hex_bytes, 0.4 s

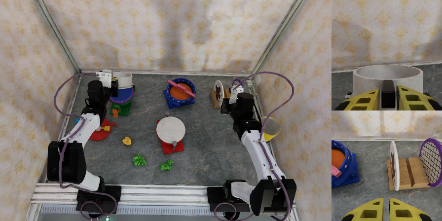R 309 765 503, -2 53 85, 100 0 2, 0. L -247 754 607, 13 28 95, 99 0 -13, 14. Camera 995, 2 87 50, 100 -2 0

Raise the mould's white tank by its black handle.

800800800800800800FFF7BE8067D17FA810801FFF
